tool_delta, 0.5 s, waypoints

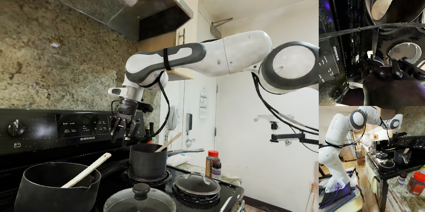R -152 134 630, -19 98 -7, 87 13 -47, 50. Camera 295, 0 -2 100, 100 -5 0

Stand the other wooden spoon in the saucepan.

R479477516503489490499
